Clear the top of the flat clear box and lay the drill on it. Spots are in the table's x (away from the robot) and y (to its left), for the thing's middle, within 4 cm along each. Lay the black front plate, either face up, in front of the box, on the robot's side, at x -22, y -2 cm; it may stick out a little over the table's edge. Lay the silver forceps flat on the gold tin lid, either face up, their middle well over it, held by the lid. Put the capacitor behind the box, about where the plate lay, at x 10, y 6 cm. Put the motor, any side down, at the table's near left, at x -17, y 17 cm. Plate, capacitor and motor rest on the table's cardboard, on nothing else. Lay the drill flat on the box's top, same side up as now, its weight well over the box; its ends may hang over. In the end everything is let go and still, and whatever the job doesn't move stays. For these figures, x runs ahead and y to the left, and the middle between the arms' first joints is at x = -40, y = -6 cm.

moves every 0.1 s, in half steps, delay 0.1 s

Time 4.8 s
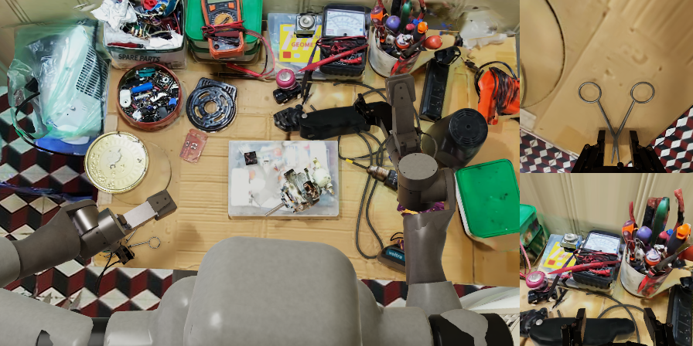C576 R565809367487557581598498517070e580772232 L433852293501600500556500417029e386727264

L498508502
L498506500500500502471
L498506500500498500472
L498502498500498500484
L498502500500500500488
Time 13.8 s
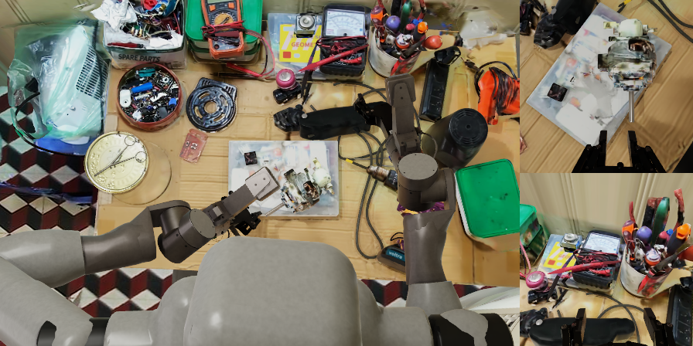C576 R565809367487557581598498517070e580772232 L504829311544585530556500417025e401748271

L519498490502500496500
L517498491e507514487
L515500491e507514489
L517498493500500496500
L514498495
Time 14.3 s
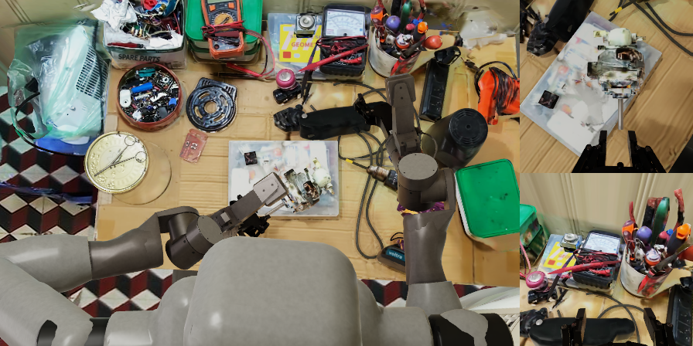C576 R565809367487557581598498517070e580772232 L509828309546583531556500417025e403751270

L508500495
L504502496
hold
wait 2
L511522507
L519542514
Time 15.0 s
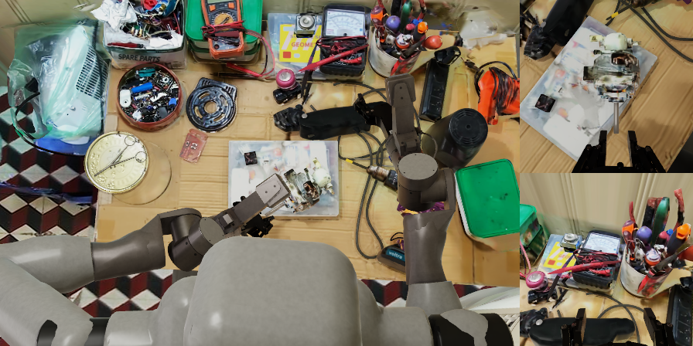C576 R565809367487557581598498517070e580772232 L510828309547583531556500417025e405752270

L528556520
L532562521
L525546516
L517534513
L515528511
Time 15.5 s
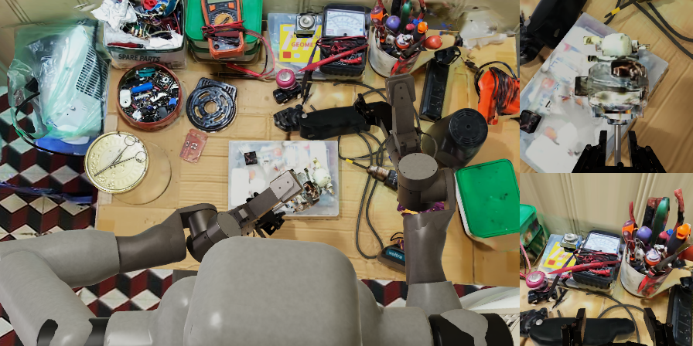C576 R565809367487557581598498517070e580772232 L517840313547583531556500417025e413757273

L515526509
L513520509
L506512505502500500475
L502504502502500500475
L502500498500500500485
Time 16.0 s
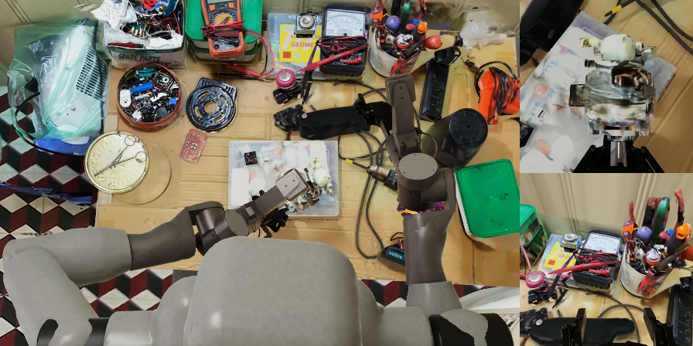C576 R565809367487557581598498517070e580772232 L519845315547582532556500417011e417759274

L500500500500500500493
L502500500500500500493
L502500500500500500493
L500492500
L500486500
L502470500
L504456504
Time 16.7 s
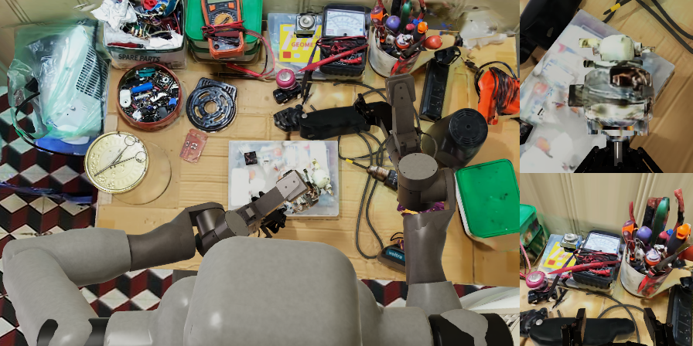C576 R565809367487557581598498517070e580772232 L518845314546583531556500417008e416759274

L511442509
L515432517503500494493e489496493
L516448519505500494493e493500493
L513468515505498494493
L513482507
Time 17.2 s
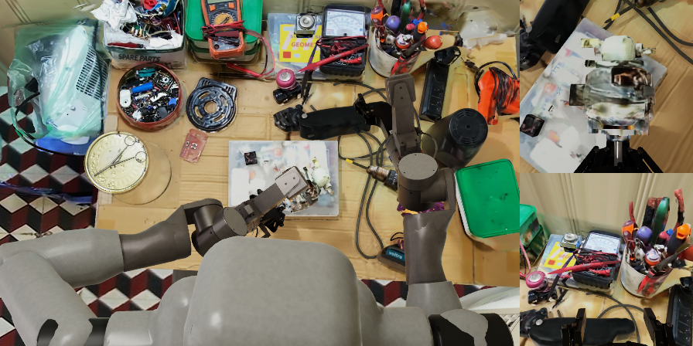C576 R565809367487557581598498517070e580772232 L518837313545584530555500417008e414758273

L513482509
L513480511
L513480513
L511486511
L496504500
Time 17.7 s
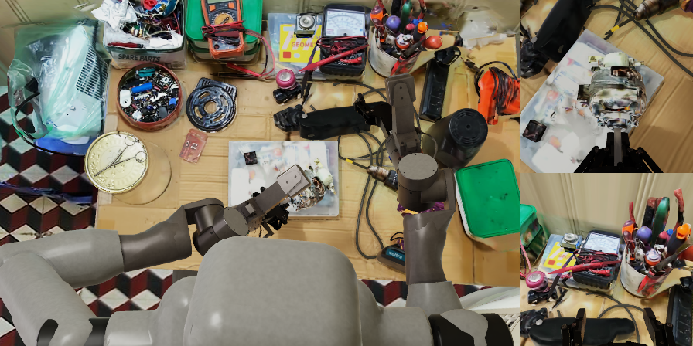C576 R565809367487557581598498517070e580772232 L520834315547582533556501417008e414758273

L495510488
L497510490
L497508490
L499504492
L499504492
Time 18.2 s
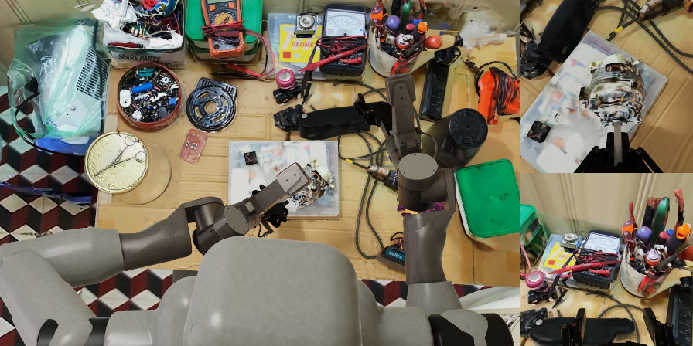C576 R565809367487557581598498517070e580772232 L519834316547582533556501417008e414758273

L500504494
L500504494
L500504494
L500502494
L500502496
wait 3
L496510494
L489518491
L483526487
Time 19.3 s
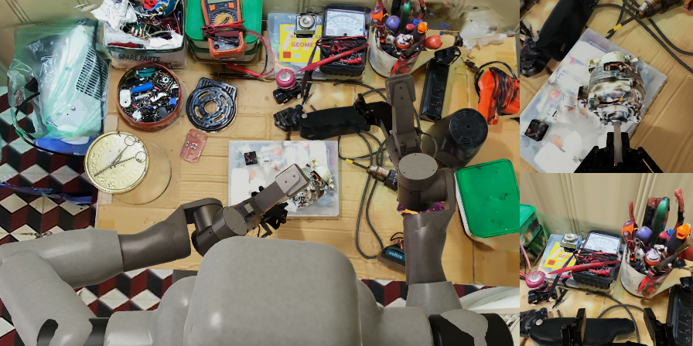C576 R565809367487557581598498517070e580772232 L519835315547582532556501417008e414758272

L483526491
L484522497
L486520499
L486518501
L488516503
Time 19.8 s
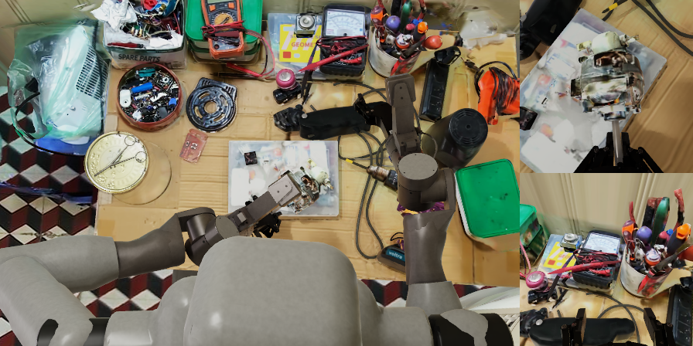C576 R565809367487557581598498517070e580772232 L516841311547582531556499417009e412758271

L491508507502500502518
L493502511502500502518
L495496516504498500515
L494492525506496500500
L494494525506496501500
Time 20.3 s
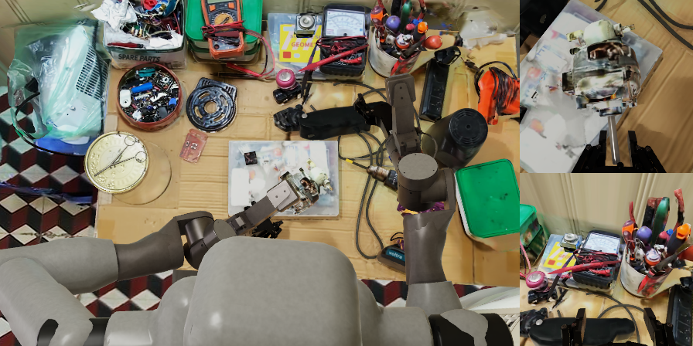C576 R565809367487557581598498517070e580772232 L515844308548583529555498416025e412758270

L494494525506498501500
L497494518
L497476512500496504500
L495460506495496508500
L500446504493498509500
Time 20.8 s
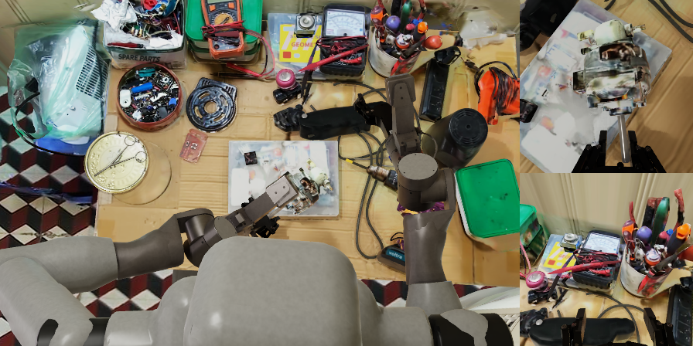C576 R565809367487557581598498517070e580772232 L513842310544585530556500417025e412758270

L499446506495496510500
L503464508e508508495
L508482505
L504498498
hold
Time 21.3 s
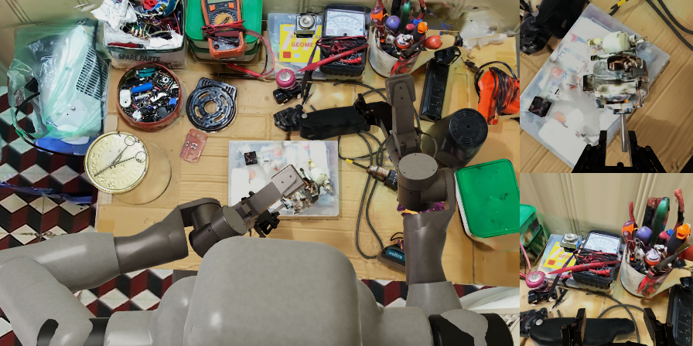C576 R565809367487557581598498517070e580772232 L513834311539588528558500419025e413759270

hold
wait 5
L508510499500494500500
L516522499500488500500
L518532499498490500500
L514532503
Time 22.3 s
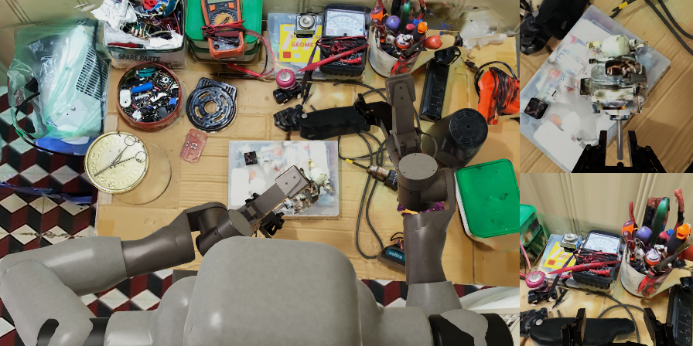C576 R565809367487557581598498517070e580772232 L516836311538588530562500421025e416761269

L509528507
L506524503
L504518504
L504516506
L504512506
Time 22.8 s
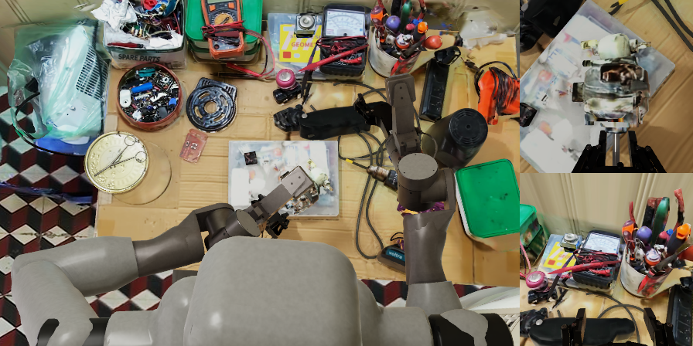C576 R565809367487557581598498517070e580772232 L518842312537588530563500422025e420763270

L502512506
L504514506
L502512504
L502506502500500500474
L500502502500500500474
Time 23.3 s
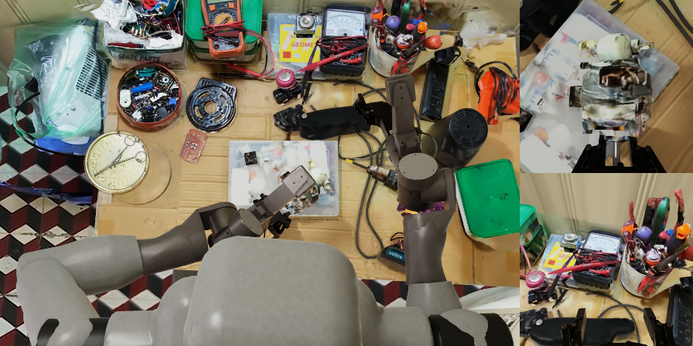C576 R565809367487557581598498517070e580772232 L519844313537588530563500422020e421764270

L502500502500500498485
L502500502500500500493
L500500502500500500493
L502500502500500500493
hold
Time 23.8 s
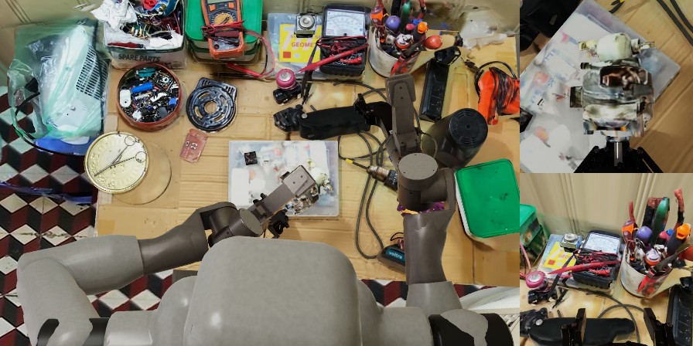C576 R565809367487557581598498517070e580772232 L519844313537588530563500422008e421763270

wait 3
L500494502
L500488502
L500482502
L502476504
L506464505
L509454509
L511448509504500496493
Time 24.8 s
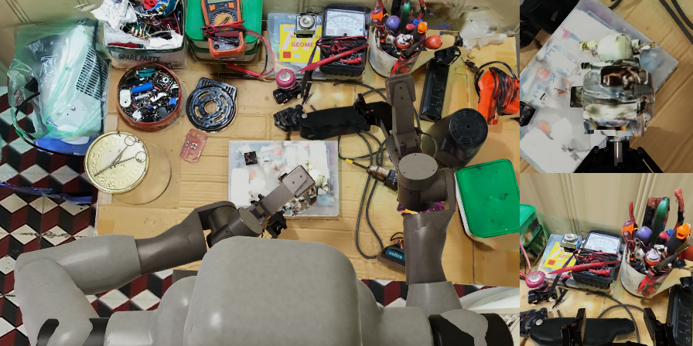C576 R565809367487557581598498517070e580772232 L517842312535589528563500422008e420763270

L509448509504500496493
L511462509504498496493
L511478509
L509486507
L509486507
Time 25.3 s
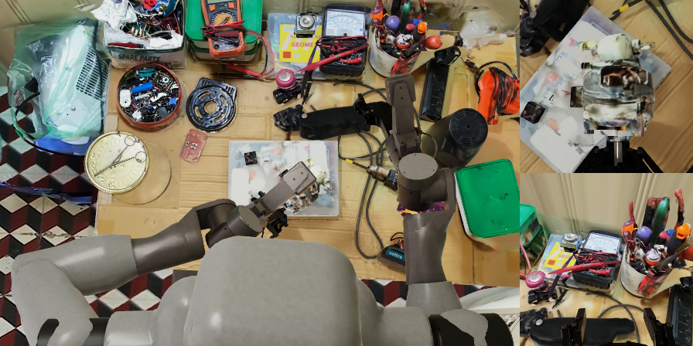C576 R565809367487557581598498517070e580772232 L518836312536589529563500422008e419763270

L509486507
L509486507
L507490507
L504494506
L502496504
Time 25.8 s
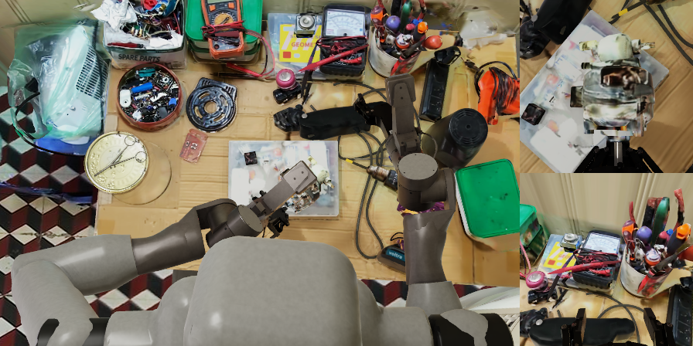C576 R565809367487557581598498517070e580772232 L518835312536588530563500422008e419763270

L502496504
L502496502
L500498502
hold
hold
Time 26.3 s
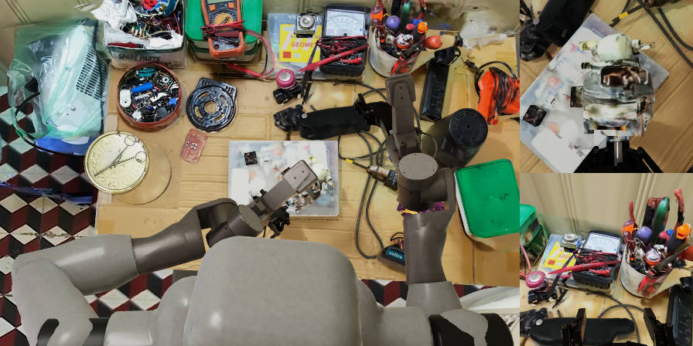C576 R565809367487557581598498517070e580772232 L519834313537588530563500423008e419762269

hold
L471502492
L443504485
L451508486
L450510480
L444504475
L434508477
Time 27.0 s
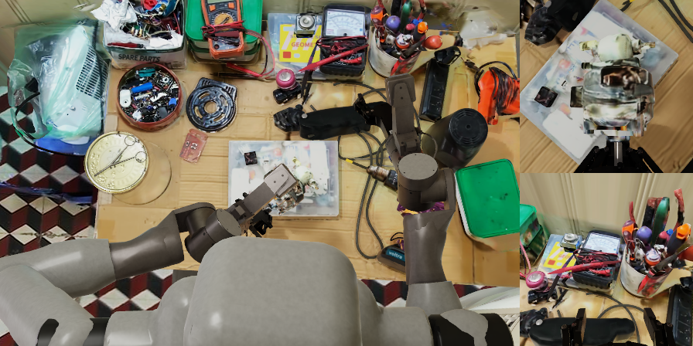C576 R565809367487557581598498517070e580772232 L508834311538587531563500423008e410758267

L434510477
L434508473
L434510475
L432510476
L432508476498498500493
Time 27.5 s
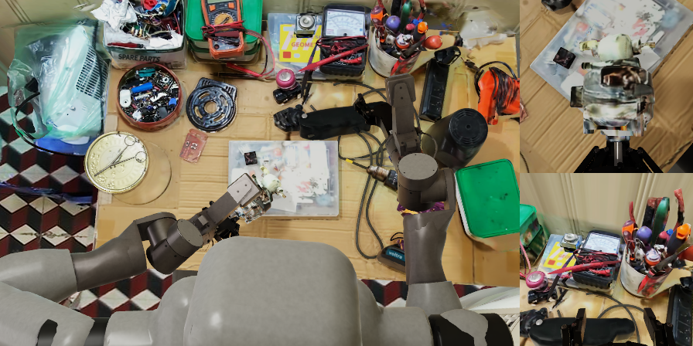C576 R565809367487557581598498517070e580772232 L492835307537588531563501423008e397748261

L434508475e463462465
L432510474e465460465
L430508474
L432508480
L432510478
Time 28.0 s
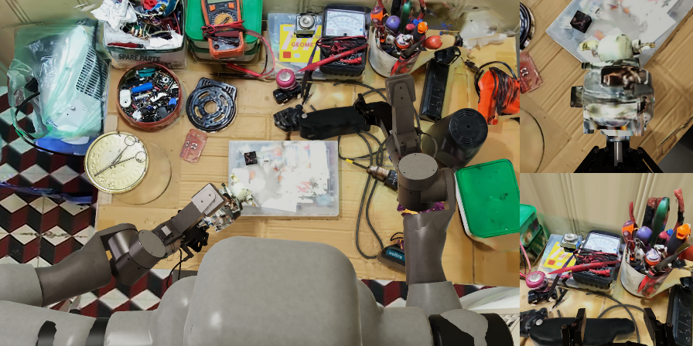C576 R565809367487557581598498517070e580772232 L476836303537587531564500423008e388737255

L432510474
L432512476
L428514476
L424516474498496502493
L426518476
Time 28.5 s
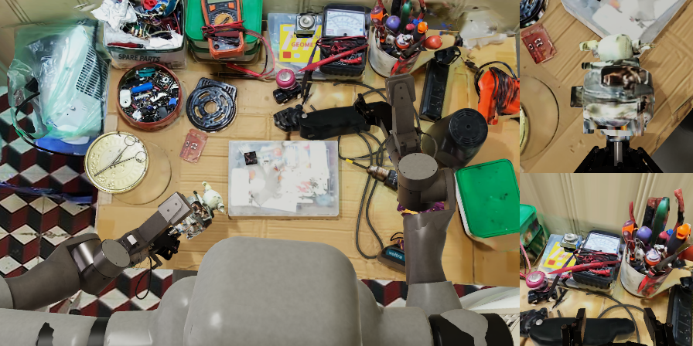C576 R565809367487557581598498517070e580772232 L461837299538587532564500423008e383726250

L430530474
L432540474
L440538477
L460540483
L481540492
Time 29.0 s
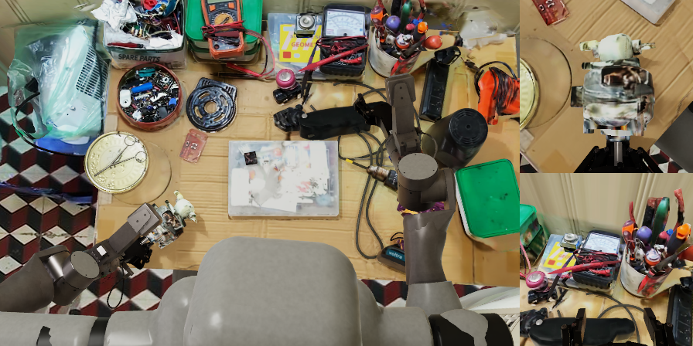C576 R565809367487557581598498517070e580772232 L447844295537587532565501424008e381722247

L491538491
L489532491
L491520491498498500515
L491510493498498502515
L491508491496500502512
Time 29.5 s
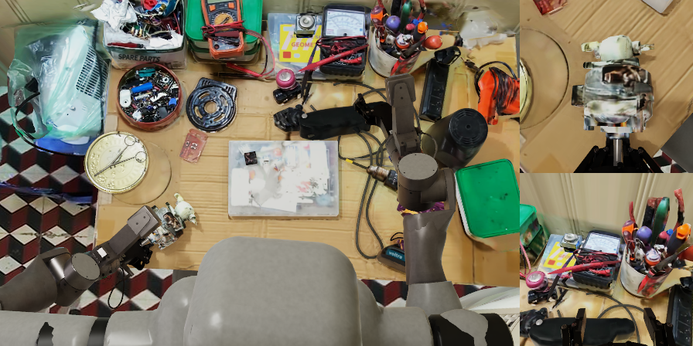C576 R565809367487557581598498517070e580772232 L447849295537587532565500424014e382726248

L487508489
L487508491
L485510491
L487508491
L483490485
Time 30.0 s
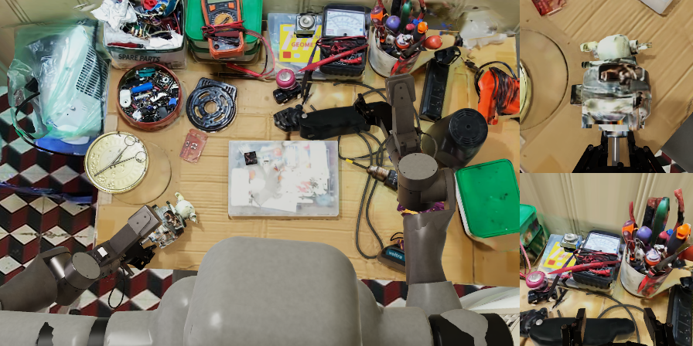C576 R565809367487557581598498517070e580772232 L447849295537587532565500424021e382725248

L480472482
L478454476
L478444472
L473440470
L475440470
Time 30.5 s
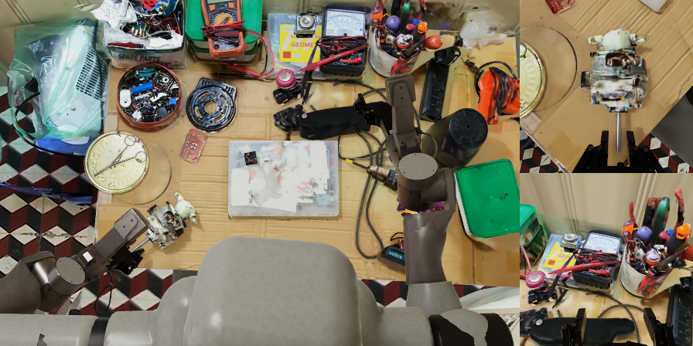C576 R565809367487557581598498517070e580772232 L442840291537587532565501424021e380715245

L484466479
L495490488
L501500494
L501500494
L500502494
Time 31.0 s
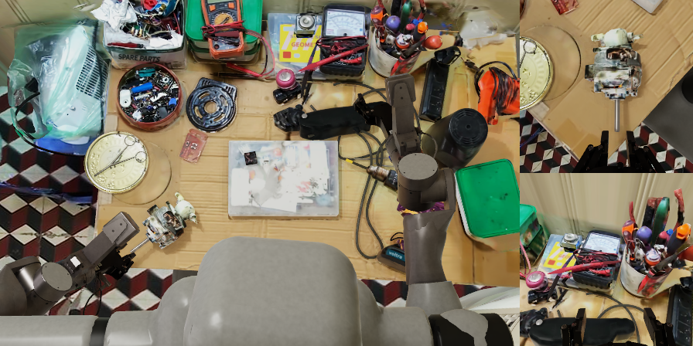C576 R565809367487557581598498517070e580772232 L439833289537588532565500424021e379707243

L500502494
L500502496
hold
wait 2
L507486515500504504500
L517470533499510506500
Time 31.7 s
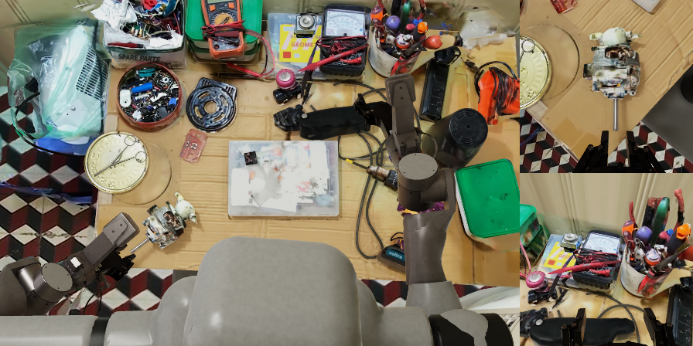C576 R565809367487557581598498517070e580772232 L439834288536588530564500423021e379707244

L531460560500514506509
L532464572501516508509
L534468569501514508506
L536476573501516510507
L538486575501518510506
